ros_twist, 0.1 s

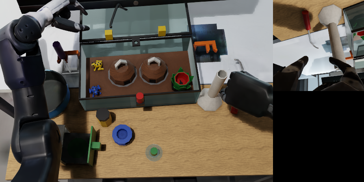R 447 -245 170, 59 -16 -79, 33 94 6, 38, tips 16 90 172, 17 143 187, 0 93 117, -19 97 120, -36 103 117. L 647 147 228, 8 -74 -67, 99 12 -1, 41, tips -4 89 165, -3 148 176, 10 97 112, 24 100 112, 41 104 109. Camera 148 -4 874, 40 2 -91, -2 -100 -4

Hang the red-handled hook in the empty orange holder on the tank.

right_twist: {linear: {x: 0.044, y: -0.086, z: -0.041}, angular: {x: -0.16, y: -0.42, z: 0.17}}
right_gripper: {position: 0.044}
right_thumb: {thumb_x: 0.000, thumb_y: 0.000, thumb_z: 0.000}
right_index: {index_x: 0.000, index_y: 0.000, index_z: 0.000}
right_middle: {middle_x: 0.000, middle_y: 0.000, middle_z: 0.000}
right_ring: {ring_x: 0.000, ring_y: 0.000, ring_z: 0.000}
right_little: {little_x: 0.000, little_y: 0.000, little_z: 0.000}
left_twist: {linear: {x: -0.061, y: 0.134, z: -0.022}, angular: {x: -0.31, y: -0.03, z: -0.15}}
left_gripper: {position: 0.048}
left_thumb: {thumb_x: 0.000, thumb_y: 0.000, thumb_z: 0.000}
left_index: {index_x: 0.000, index_y: 0.000, index_z: 0.000}
left_middle: {middle_x: 0.000, middle_y: 0.000, middle_z: 0.000}
left_ring: {ring_x: 0.000, ring_y: 0.000, ring_z: 0.000}
left_little: {little_x: 0.000, little_y: 0.000, little_z: 0.000}
